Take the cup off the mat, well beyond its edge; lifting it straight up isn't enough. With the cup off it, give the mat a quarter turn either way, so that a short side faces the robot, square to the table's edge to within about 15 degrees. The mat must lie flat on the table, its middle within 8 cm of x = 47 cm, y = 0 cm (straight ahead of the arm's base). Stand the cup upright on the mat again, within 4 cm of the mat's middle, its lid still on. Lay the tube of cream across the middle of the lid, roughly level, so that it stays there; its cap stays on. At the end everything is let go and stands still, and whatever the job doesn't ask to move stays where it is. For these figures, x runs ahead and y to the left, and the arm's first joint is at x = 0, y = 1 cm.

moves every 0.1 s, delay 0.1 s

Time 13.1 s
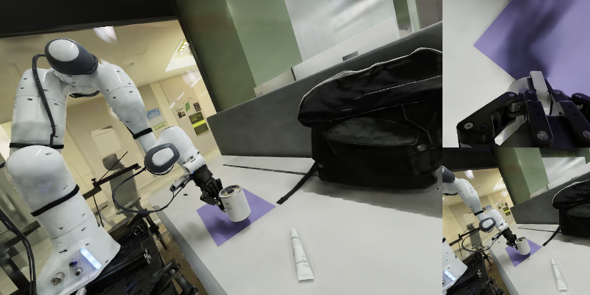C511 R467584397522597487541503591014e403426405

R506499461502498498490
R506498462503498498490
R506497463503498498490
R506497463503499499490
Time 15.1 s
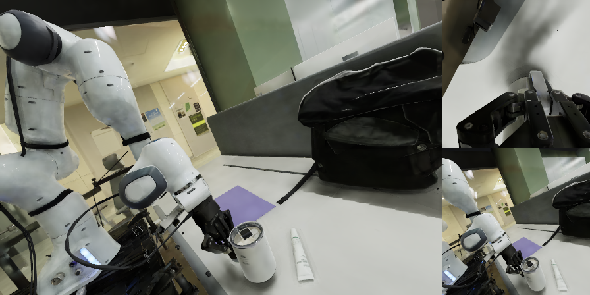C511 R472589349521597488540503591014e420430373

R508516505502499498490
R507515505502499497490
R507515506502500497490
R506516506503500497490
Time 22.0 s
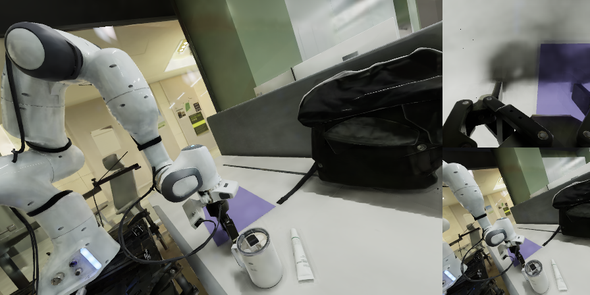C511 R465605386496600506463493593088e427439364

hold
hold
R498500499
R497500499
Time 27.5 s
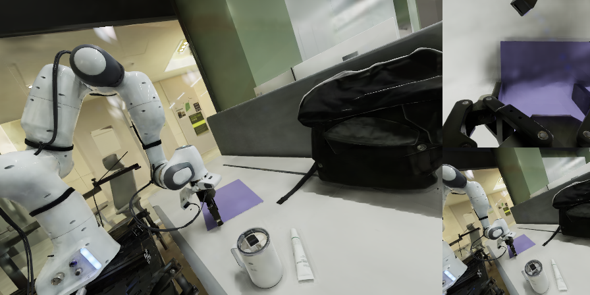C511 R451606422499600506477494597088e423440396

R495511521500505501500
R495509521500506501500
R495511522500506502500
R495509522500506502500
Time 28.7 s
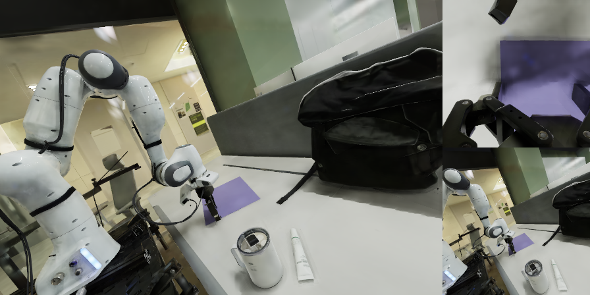C511 R450606431500600506483494598088e421441402

R497506512500504502500
R498507509500503502500
R498509508500503502500
R500500500500500500500
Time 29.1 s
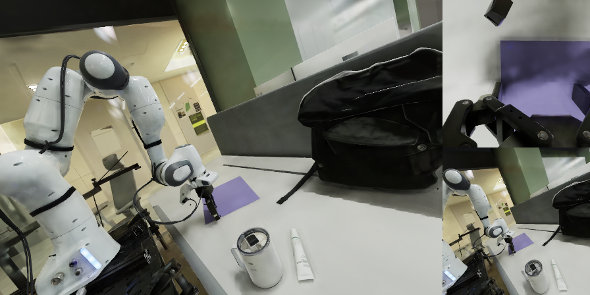C511 R449606432501600506483494598088e420441402

hold
hold
hold
hold
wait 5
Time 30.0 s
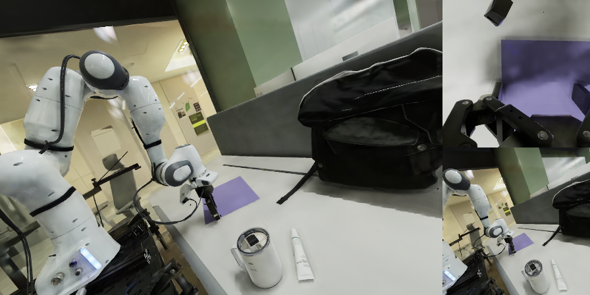C511 R449606432501600506482494598088e420440402

R500489500500498500500
R500479500500494500500
R504470500500487500500
R507463499499480501500
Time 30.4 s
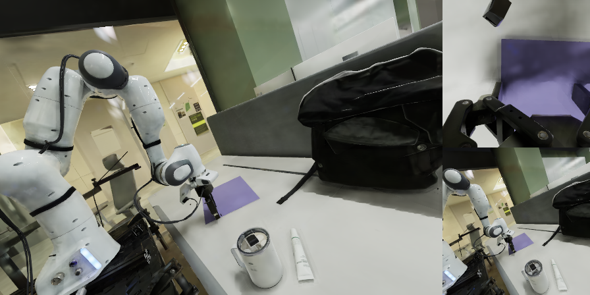C511 R450604433501600507478494597088e420439400

R513463498499475502500
R519466497499473502500
R525475497499472501500
R531484499499472501500
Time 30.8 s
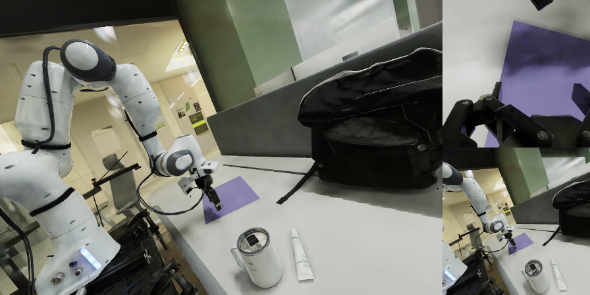C511 R455595432499600506452494588088e419433393

R533491502499471501500
R534496505499471502500
R535499507500471502500
R535503508500471502500
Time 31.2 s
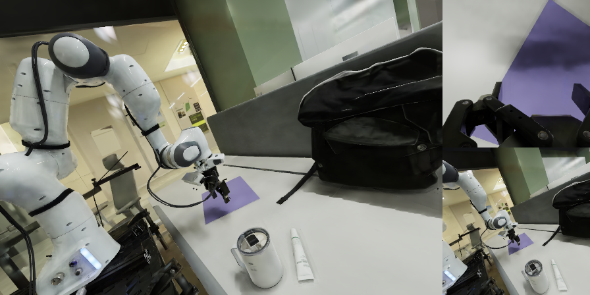C511 R463592432498600504433495574088e420433387

R536505508501471502500
R536506509501471502500
R536505509501472502500
R537505509500472502500
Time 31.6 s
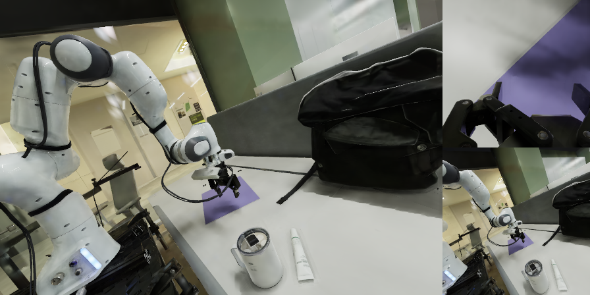C511 R472593432497600503415495553088e424437383

R537504510500471502500
R537504510500471502500
R537504511501471503500
R537505510501471503500
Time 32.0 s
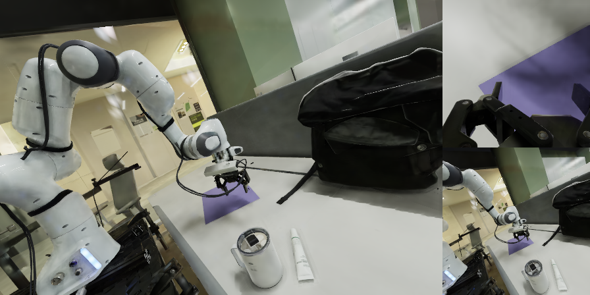C511 R482593433496600500404496528088e428441381

R536508510501472503500
R536512510501472502500
R526511510502480502500
R520515510502481502500
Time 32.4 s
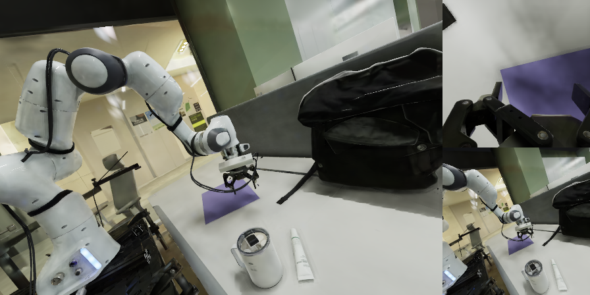C511 R491595433496600498400496503088e432447380

R516517509502482503500
R514517508501483503500
R512513508502487502500
R510512508502492502500
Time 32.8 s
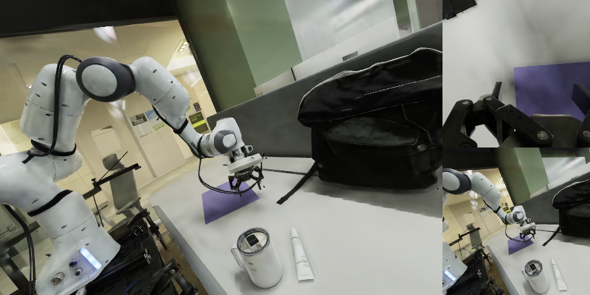C511 R494599434495600497401495488088e435452379

R507510507502495502500
R506510507501496502500
R505510506501497502500
R505510506501497502500
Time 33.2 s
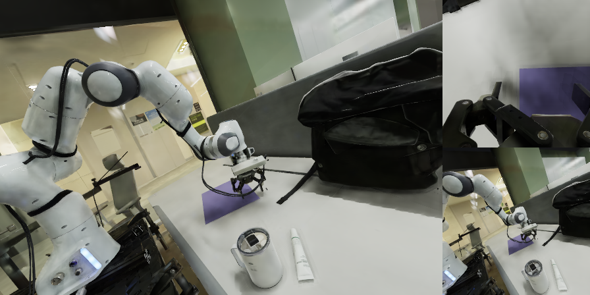C511 R495602434495600498401495486088e436455379

R505511506501497502500
R505508506501497501500
R505506505
R505503505
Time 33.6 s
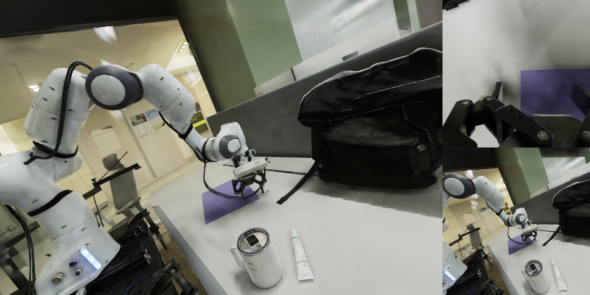C511 R495605434494600498401494485088e437457379

R505502505
R505501505
R504501505
R501501504
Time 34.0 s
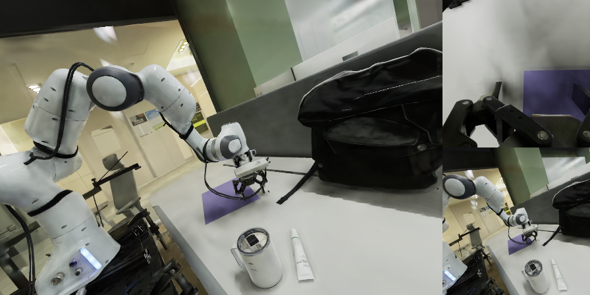C511 R497605434495600498402495483088e438458379

R499501504
R498500503
R498499502
hold
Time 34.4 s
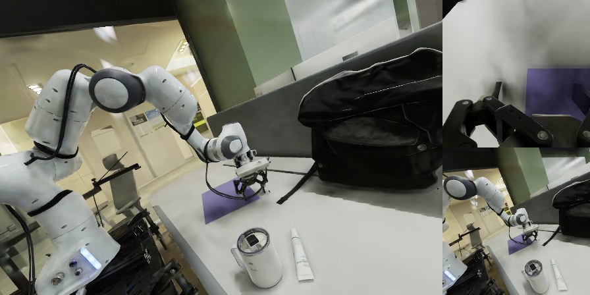C511 R497605435494600498402494482088e438459380

hold
hold
hold
R500503500
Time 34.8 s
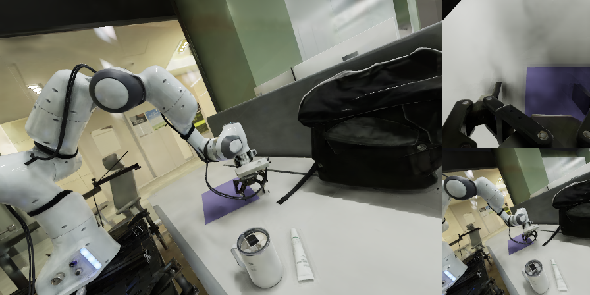C511 R496605436494600499402494483088e438459380

R500509500
R498510500
R496511499
R493510498
R489509497
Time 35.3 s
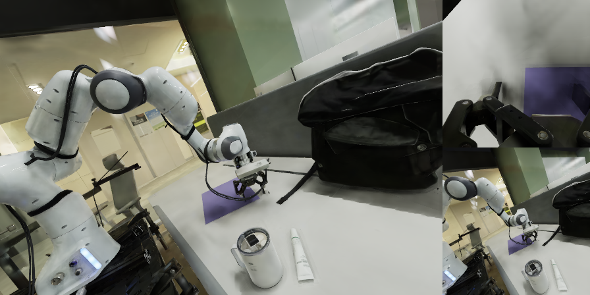C511 R496606436493600499402493483088e438459380

R484508496
R479507496
R475507495
R471506494
R470508493499502500500
R470506492499504500500
